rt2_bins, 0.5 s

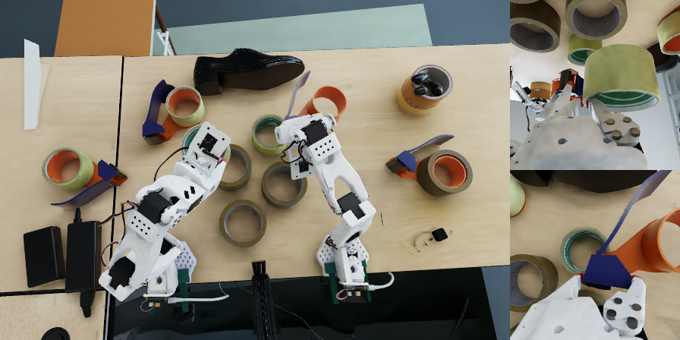R 242 -79 127, 38 13 -92, 21 -98 -5, 53. L 168 69 196, 60 -47 -65, 64 77 2, 3. Camera 6 14 696, 26 -3 -96, -5 -100 2

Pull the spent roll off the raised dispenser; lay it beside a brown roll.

0 147 98 125 129 124 95 228 136 137 116 130 133 144 255
